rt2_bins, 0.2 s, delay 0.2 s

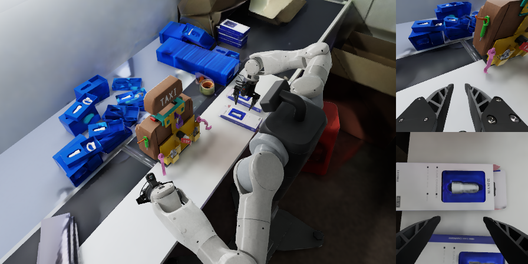R 329 -412 42, 1 26 -97, 100 4 2, 82. L 368 325 165, 65 -29 -71, -42 -91 -1, 22. Camera -124 705 1227, 36 -53 -77, -83 -56 0

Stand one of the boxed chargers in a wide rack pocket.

0 129 142 126 127 128 137 1 128 128 128 128 128 128 185
